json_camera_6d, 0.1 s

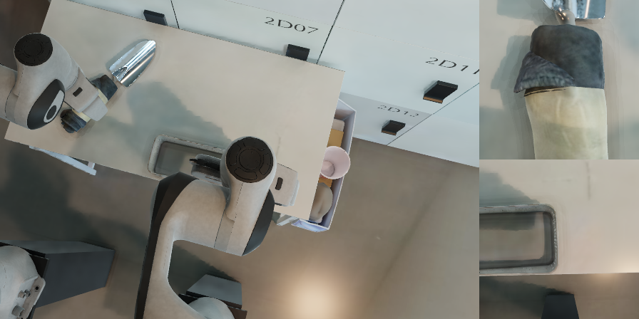R 8 49 1054, -2 17 98, 96 29 -3, 78. L -383 -158 1275, -1 16 99, 73 68 -11, 78. Camera 1346, 0 -16 -99
{"right": {"position": [0.008, 0.049, 1.054], "rotation": [0.287, -0.943, 0.171, 0.958, 0.287, -0.027], "gripper": 0.078}, "left": {"position": [-0.383, -0.158, 1.275], "rotation": [0.684, -0.720, 0.122, 0.730, 0.675, -0.106], "gripper": 0.078}}

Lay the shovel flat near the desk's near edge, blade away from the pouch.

{"right": {"position": [0.008, 0.049, 1.054], "rotation": [0.287, -0.943, 0.171, 0.958, 0.287, -0.027], "gripper": 0.078}, "left": {"position": [-0.377, -0.160, 1.290], "rotation": [0.694, -0.710, 0.119, 0.720, 0.686, -0.107], "gripper": 0.078}}
